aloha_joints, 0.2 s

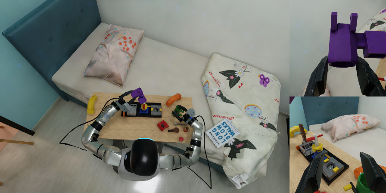R joints -18 -66 -10 12 55 12 60, 333 -215 291, 67 74 0, 74 -67 -1, 58. L joints -38 59 -21 -11 -30 -10 -11, 357 68 404, 65 -74 16, -44 -55 -71, 43. Camera -105 -14 1226, 48 1 -87, 6 -100 2
[-0.655, 1.037, -0.370, -0.199, -0.528, -0.168, -0.195, 0.54, -0.308, -1.160, -0.178, 0.215, 0.963, 0.217, 1.049, 0.74]

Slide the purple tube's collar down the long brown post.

[-0.888, 1.040, -0.482, -0.096, -0.356, -0.312, -0.502, 0.01, -0.308, -1.160, -0.178, 0.215, 0.963, 0.217, 1.049, 0.75]
